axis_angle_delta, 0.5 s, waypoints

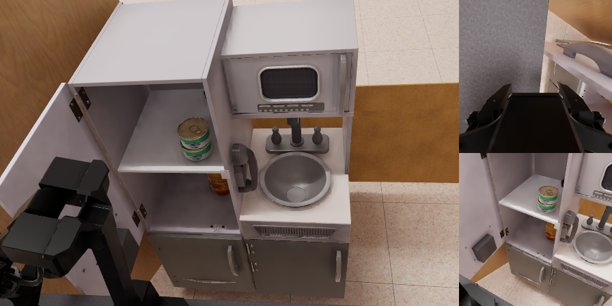R 52 184 284, 28 -4 -96, 96 10 27, 52. Camera -201 -250 891, 67 21 -72, 14 -98 -15

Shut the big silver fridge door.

position: 4.2 5.7 5.0; rotation: -0.61 -0.78 0.13 14.2; gripper: 5.2
